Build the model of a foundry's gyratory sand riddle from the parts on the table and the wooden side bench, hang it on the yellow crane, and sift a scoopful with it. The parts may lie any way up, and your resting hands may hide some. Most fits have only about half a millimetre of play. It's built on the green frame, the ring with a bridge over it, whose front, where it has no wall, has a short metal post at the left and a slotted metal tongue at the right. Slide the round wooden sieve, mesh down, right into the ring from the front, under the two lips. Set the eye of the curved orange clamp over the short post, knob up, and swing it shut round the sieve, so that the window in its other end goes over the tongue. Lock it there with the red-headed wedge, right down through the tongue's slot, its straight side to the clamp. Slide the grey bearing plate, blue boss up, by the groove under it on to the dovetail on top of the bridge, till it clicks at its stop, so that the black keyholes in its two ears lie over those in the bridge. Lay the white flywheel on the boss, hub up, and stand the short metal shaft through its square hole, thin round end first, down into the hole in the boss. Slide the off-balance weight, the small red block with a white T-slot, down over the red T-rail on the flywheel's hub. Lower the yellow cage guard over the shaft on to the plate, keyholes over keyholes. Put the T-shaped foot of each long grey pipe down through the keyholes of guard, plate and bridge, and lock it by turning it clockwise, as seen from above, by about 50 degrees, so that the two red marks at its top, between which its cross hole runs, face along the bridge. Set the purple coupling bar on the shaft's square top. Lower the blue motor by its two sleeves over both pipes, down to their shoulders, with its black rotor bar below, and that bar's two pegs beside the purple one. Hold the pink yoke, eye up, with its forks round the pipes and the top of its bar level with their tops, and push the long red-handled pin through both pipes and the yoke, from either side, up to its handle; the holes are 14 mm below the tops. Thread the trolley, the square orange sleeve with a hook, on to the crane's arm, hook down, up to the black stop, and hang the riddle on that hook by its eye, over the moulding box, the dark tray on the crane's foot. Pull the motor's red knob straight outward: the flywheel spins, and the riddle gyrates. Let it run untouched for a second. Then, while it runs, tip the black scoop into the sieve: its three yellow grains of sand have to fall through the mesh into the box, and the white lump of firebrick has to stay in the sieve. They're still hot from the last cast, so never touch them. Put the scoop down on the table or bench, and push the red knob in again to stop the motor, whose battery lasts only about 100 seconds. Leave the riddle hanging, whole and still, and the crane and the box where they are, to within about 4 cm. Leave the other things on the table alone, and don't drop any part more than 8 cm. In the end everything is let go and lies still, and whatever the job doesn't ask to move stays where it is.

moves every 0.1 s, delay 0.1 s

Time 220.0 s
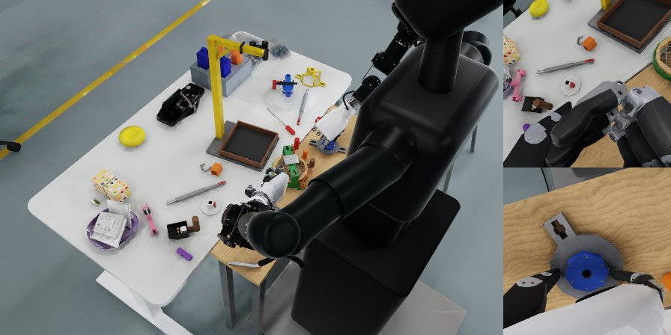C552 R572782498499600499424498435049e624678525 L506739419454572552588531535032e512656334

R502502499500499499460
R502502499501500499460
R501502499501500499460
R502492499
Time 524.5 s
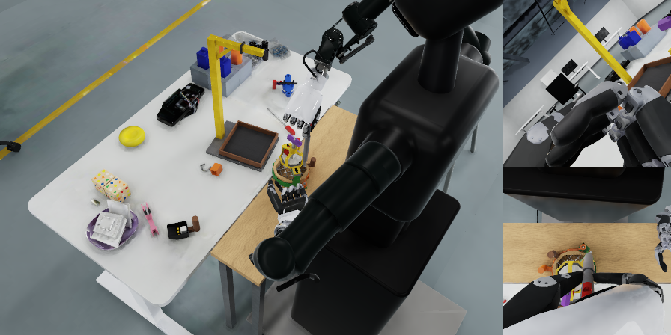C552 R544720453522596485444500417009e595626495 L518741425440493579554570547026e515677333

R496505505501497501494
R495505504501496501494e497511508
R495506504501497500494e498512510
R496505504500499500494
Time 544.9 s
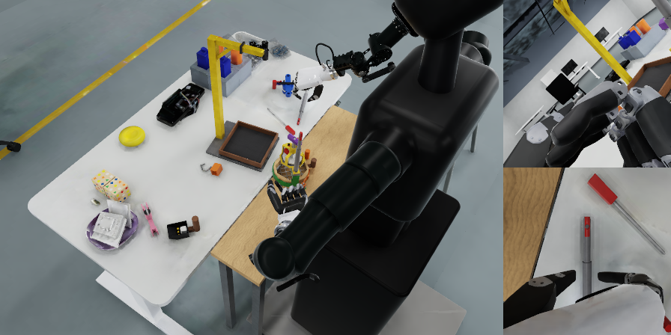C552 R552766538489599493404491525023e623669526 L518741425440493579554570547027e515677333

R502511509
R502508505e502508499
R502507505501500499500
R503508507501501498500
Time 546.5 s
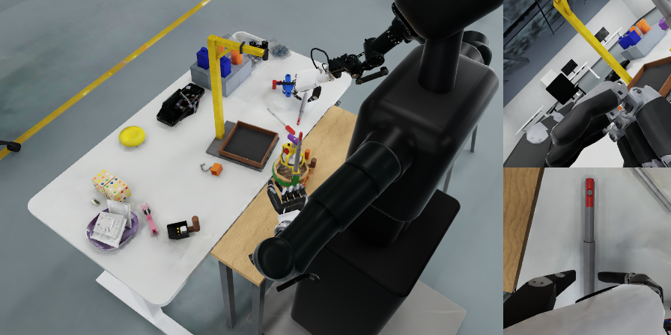C552 R553775548496600498403497525023e620677525 L518741425440493579554570547027e515677333

R501504503
R501504503500500499500
R501504503
R500504502501500499500
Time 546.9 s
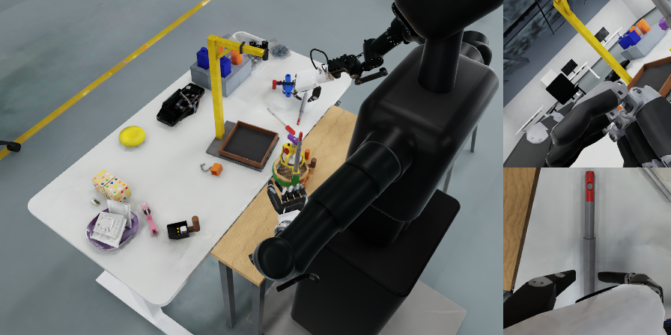C552 R554777549497600499403497525023e619678524 L518741425440493579554570547027e515677333

R500504502
R500502501
R501502501
hold
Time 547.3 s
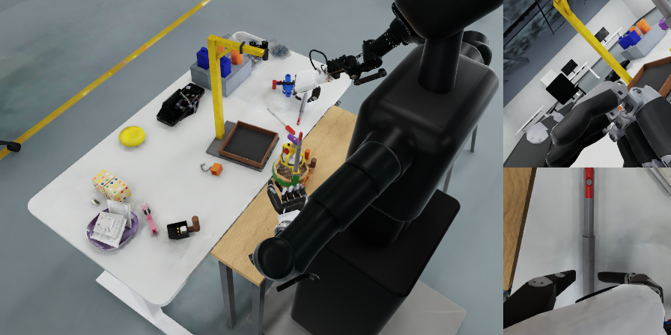C552 R554778550498600500403498525023e619679524 L518741425440493579554570547027e515677333

hold
hold
hold
R500502500
R500503500
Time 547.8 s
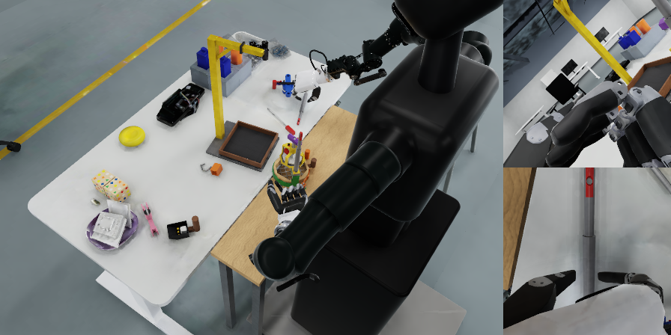C552 R554778550498600500403498525023e619679524 L518741425440493579554570547027e515677333

R500504500
R500505500
R499505500
R499505500
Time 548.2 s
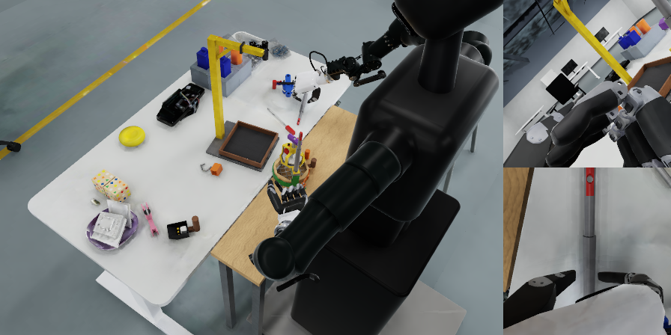C552 R554780550498600500403498525023e618681523 L518741425440493579554570547027e515677333

R499504500
R499504500
R499504500
R500505500
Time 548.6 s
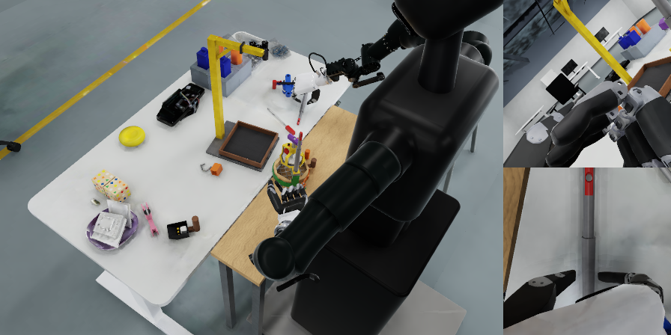C552 R554781551498600500403498525023e618682522 L518741425440493579554570547027e515677333

R500505499
R500505499
R499504499
R499504500
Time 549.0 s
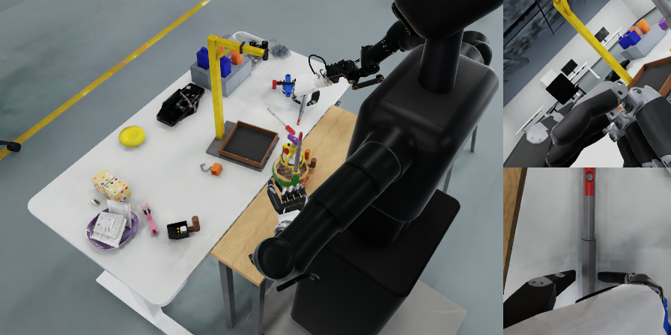C552 R554783551498600500403498525023e617684521 L518741425440493579554570547027e515677333

R499505500
R500505499
R500503499
hold
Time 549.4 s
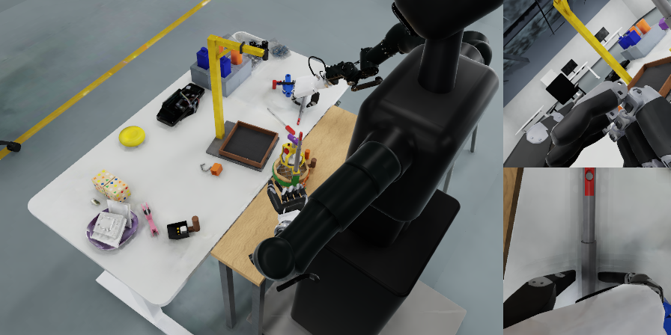C552 R554785551498600500403498525023e617686521 L518741425440493579554570547027e515677333

hold
hold
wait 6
R500500500500500500474
R500500500500500500474
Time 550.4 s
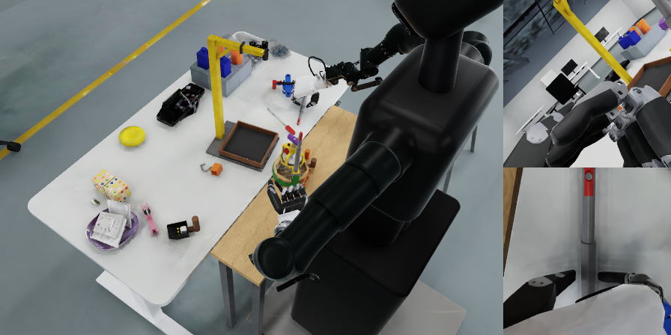C552 R553785551498600500403498525018e617686521 L518741425440493579554570547027e515677333

R500500500500500500490
R500500500500500500490
R500500500500500500490
R500490500
R500481500
R499473503
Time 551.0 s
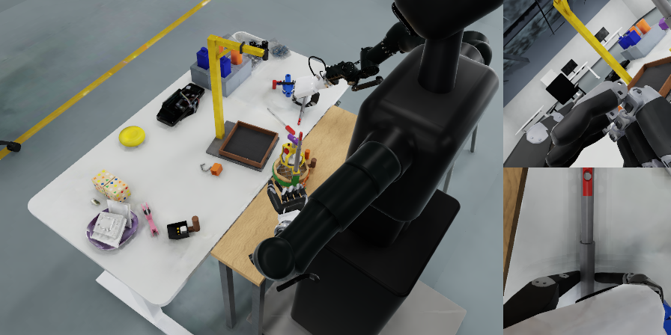C552 R554783549498600499403498525014e617684521 L518741425440493579554570547027e515677333

R500471504
R500481504
R500492504
R500499502
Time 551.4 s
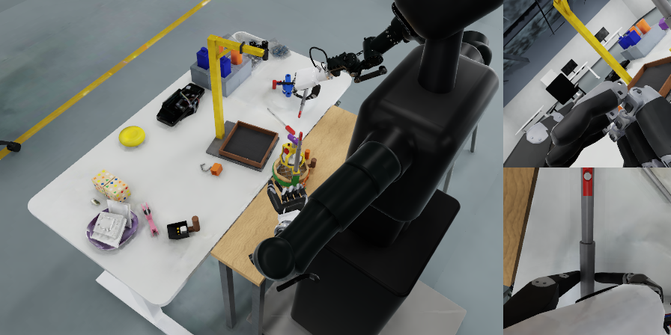C552 R553775550497600499403498525014e619676524 L518741425440493579554570547027e515677333

hold
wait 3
R502482484494501499490
R504465468489501498490
R501453466487501499490
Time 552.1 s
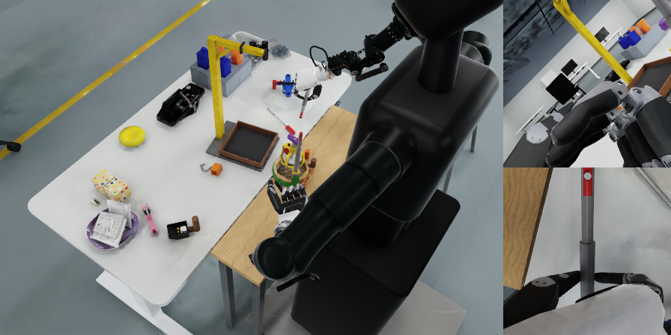C552 R555772545500600494403502525014e621672525 L518741425440493579554570547027e515677333

R501452467487502499490
R502453466487502498490
R502453465487501498490
R501453465487501499490e524478500
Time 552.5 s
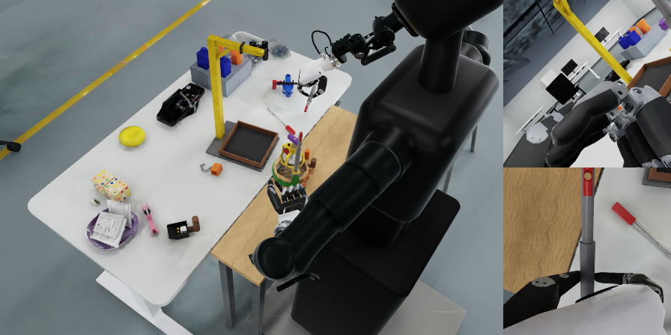C552 R556754530504596474404511526014e628658527 L518741425440493579554570547027e515677333

R502454465487501499490e524482499
R506457465487501498490
R504455465487501498490
R502454464487501498490
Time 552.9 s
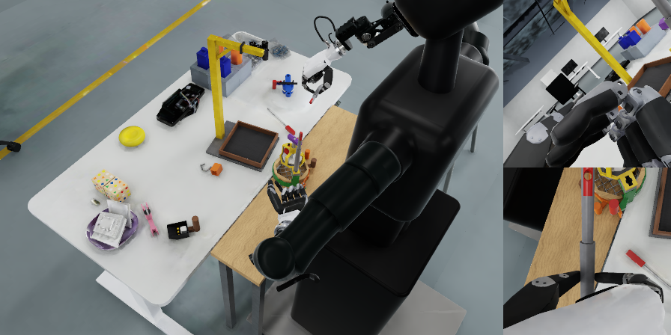C552 R558736514507589455405520525014e636650527 L518741425440493579554570547027e515677333

R502455464488501498490
R502456464488501499490
R503456464488501499490e512493497
R503457464487501498490e510494497
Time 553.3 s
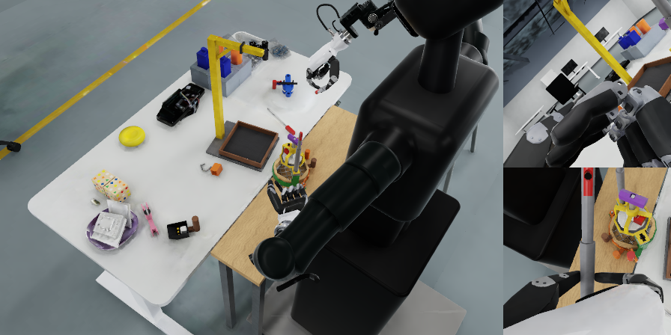C552 R559718498509578438406527522014e641644525 L518741425440493579554570547027e515677333

R505460464487501497490
R504457464488500498490
R504456464488500499490
R501475480493500500490
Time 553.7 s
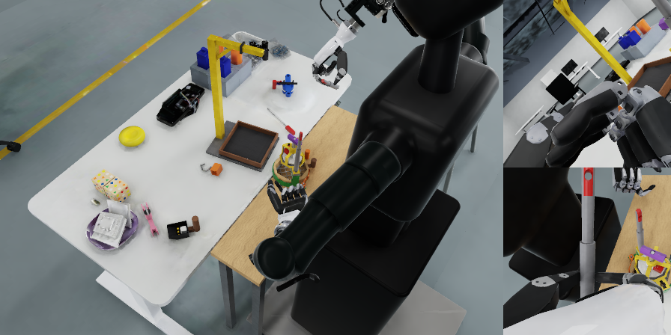C552 R561701482511564424408536517014e644641524 L518741425440493579554570547027e515677333

R500493495
hold
hold
L494485509500506505500
L488471519501512511500
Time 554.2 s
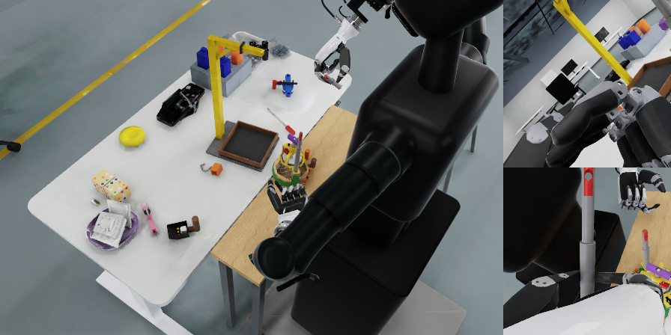C552 R561697479511561421408536515014e644639523 L518741425441493580554571546027e514676333

L487468520502513514500
L493474517501513514500
L497478514501513515500
L497478513502512516500
